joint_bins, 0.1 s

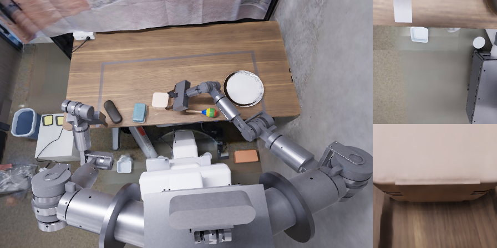R joints 148 -100 -94 -23 31 60 -64, 557 123 42, 12 69 -71, 98 -18 0, 96. L joints 56 73 -87 -107 -13 141 -20, 415 534 94, 2 0 -100, 0 -100 0, 96. Camera 24 37 1221, 30 -1 -95, -8 -100 -1

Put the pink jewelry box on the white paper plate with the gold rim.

128 128 128 128 128 128 128 255 128 128 128 128 128 128 128 255
